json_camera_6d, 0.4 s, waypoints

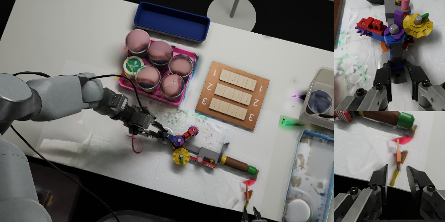R 249 297 1235, -2 -53 85, 100 -1 1, 27. L -13 73 1290, 69 43 58, -39 90 -20, 17. Camera 1317, 0 -22 -97
{"right": {"position": [0.249, 0.297, 1.235], "rotation": [-0.003, -0.846, -0.534, 1.000, -0.012, 0.013], "gripper": 0.027}, "left": {"position": [-0.013, 0.073, 1.290], "rotation": [0.607, 0.081, -0.791, -0.386, 0.900, -0.204], "gripper": 0.017}}

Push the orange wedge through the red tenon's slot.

{"right": {"position": [0.253, 0.297, 1.236], "rotation": [0.007, -0.847, -0.531, 1.000, 0.003, 0.008], "gripper": 0.028}, "left": {"position": [-0.013, 0.072, 1.290], "rotation": [0.606, 0.079, -0.792, -0.384, 0.901, -0.204], "gripper": 0.000}}
